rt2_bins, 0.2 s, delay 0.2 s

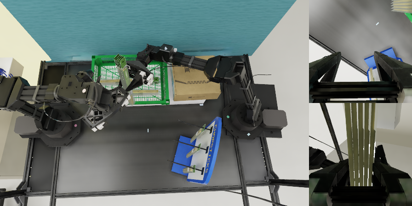R 67 102 302, -85 51 13, -50 -86 13, 27. L -53 135 348, 1 -1 -100, 69 -72 1, 53. Camera -251 1 1032, 33 -1 -95, -4 -100 0

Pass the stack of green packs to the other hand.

0 128 128 128 198 90 111 145 128 128 128 129 128 48 9
